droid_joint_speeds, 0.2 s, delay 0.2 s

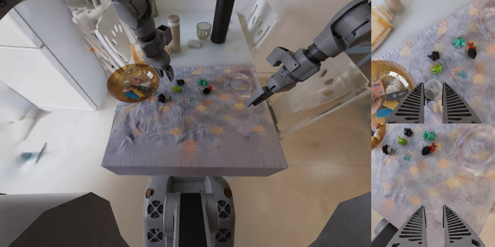R joints 20 -76 -72 -104 112 -79 -9, 435 -253 141, 3 35 -94, 40 -86 -31, 43. L joints -44 39 104 -86 -123 59 30, 595 111 135, 25 -14 -96, -51 -86 0, 43. Base. Head 0 60. Camera 50 26 633, 51 -1 -86, 0 -100 0

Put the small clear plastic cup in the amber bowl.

[0.00, 0.00, 0.00, 0.00, 0.00, 0.00, 0.00, 0.63, 0.21, 0.25, -0.20, 0.32, 0.64, -0.08, -0.48, 0.67, 0.000, 0.000, 0.00, 0.00, 0.00]
